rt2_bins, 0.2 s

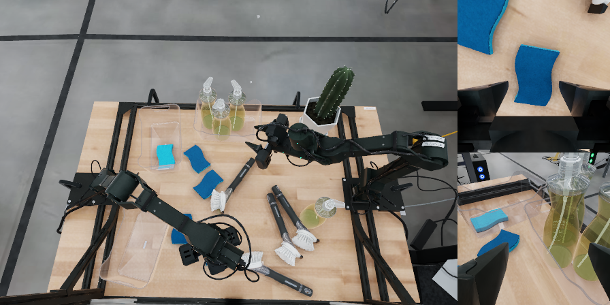R 139 -51 203, 43 83 -35, 89 -46 0, 62. L -200 81 37, 0 -1 -100, 38 -93 1, 79. Camera -291 27 1039, 40 0 -92, 2 -100 1

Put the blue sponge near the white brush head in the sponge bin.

0 103 92 136 128 128 168 57 128 128 121 127 128 128 0
